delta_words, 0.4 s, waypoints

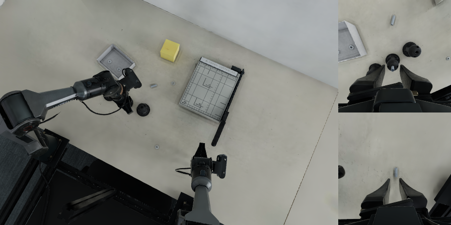R 118 1073 1, 8 100 1, -15 3 -99, 21. L -174 1025 258, 7 100 4, 52 0 -85, 36. Camera 1101, 0 98 19, 100 0 0

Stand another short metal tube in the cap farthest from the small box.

R right 3 down 17 near 2 tipaway 0 open 1 L left 4 up 23 near 3 tipnear 1 tipleft 1 open 1
